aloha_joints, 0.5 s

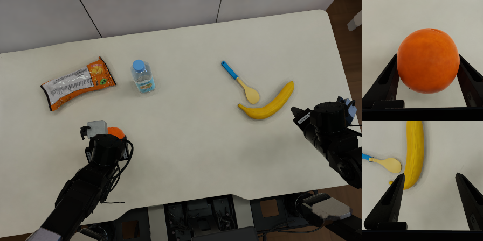R joints 9 79 -50 30 -11 61, 258 -313 105, 55 -9 -83, -68 -62 -39, 71. L joints -30 88 -44 14 15 -25, 278 226 76, 60 -2 -80, 0 -100 3, 68. Camera 152 45 840, 20 -3 -98, -14 -99 0
[-0.516, 1.532, -0.770, 0.248, 0.266, -0.441, 0.70, 0.164, 1.386, -0.881, 0.529, -0.199, 1.070, 0.73]

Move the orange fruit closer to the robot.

[-0.564, 1.619, -0.675, 0.110, 0.289, -0.470, 1.00, 0.282, 1.817, -1.359, 0.915, -0.261, 1.414, 0.72]
